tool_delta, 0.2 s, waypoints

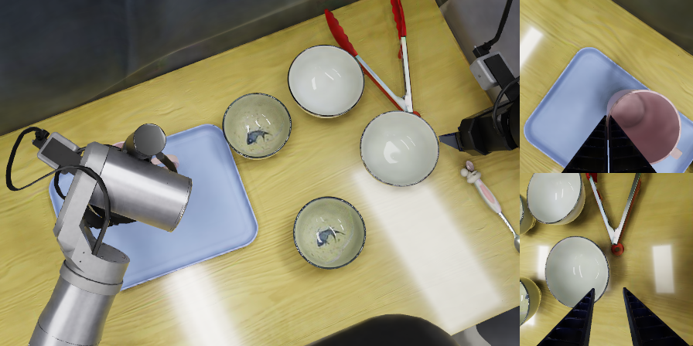R 301 911 302, -41 87 27, 85 26 45, 39. L -228 916 215, -34 91 24, 53 -2 85, 4. Camera 1014, 0 97 25, 100 0 0

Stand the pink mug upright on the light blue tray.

R500500500500500499501 L500498504503501498496
